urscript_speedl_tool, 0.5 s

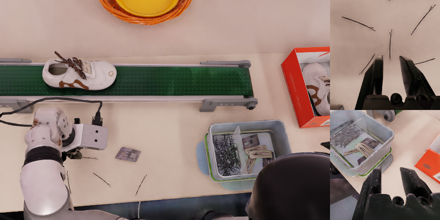R 469 748 251, -61 58 54, 68 2 74, 26. L -104 807 243, 20 98 -2, -2 -2 -100, 21. Camera 852, 11 91 40, 99 -12 0

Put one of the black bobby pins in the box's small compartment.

speedl(in_tool([0.000, 0.000, 0.000, 0.00, 0.00, 0.00]), a=5) # right
rq_move(175) # right
speedl(in_tool([0.011, 0.003, 0.051, -0.01, 0.00, 0.04]), a=5) # left
rq_move(192) # left
